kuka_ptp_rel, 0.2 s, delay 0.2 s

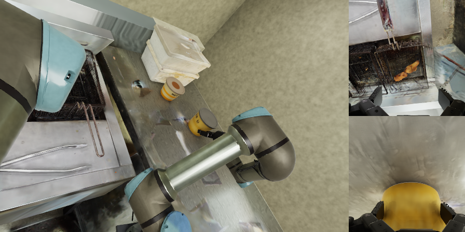R joints 21 -51 100 -158 -49 -63, 535 -767 49, 70 2 -71, -3 100 0, 88. L joints 73 -126 112 -104 -82 -15, 380 311 418, 47 1 -88, -3 100 0, 88. Camera -49 207 776, 53 -61 -58, -23 -77 60

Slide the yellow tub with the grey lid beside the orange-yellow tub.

R: PTP_REL {A1 3.00, A2 2.78, A3 -5.17, A4 0.49, A5 -0.96, A6 3.02}
